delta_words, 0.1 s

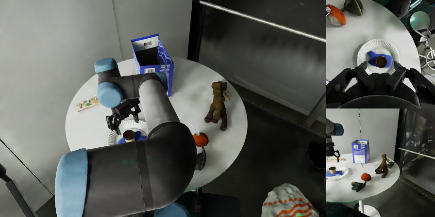R -146 755 570, 17 97 -19, -72 -1 -69, 85. Camera 870, 0 75 67, 100 0 0

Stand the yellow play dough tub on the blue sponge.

R up 3 tipaway 0 open 1
